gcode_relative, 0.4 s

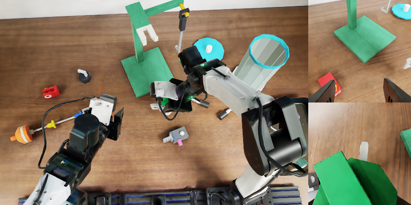R 295 -34 97, -8 57 -82, 100 6 -6, 34. L 267 125 163, 80 -32 -50, -35 -94 3, 53. Camera -1 5 890, 36 0 -93, -4 -100 -1

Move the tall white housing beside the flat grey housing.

T1 G91 G1 X-5.0 Y10.3 Z-21.2 A3.9 B-1.8 C5.3 S0.0
T2 G91 G1 X0.0 Y0.0 Z0.0 A0.0 B0.0 C0.0 S53.6
